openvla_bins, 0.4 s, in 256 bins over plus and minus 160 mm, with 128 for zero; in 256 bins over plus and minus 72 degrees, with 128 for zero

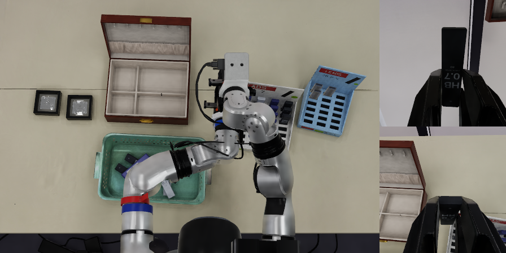R 87 -128 1162, -6 -62 78, 100 -2 6, 19. L 85 -107 1191, 3 -93 37, -100 -5 -3, 19. Camera 1367, 0 -28 -96

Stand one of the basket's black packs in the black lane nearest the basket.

128 128 128 128 128 128 25 128 128 128 128 128 128 39
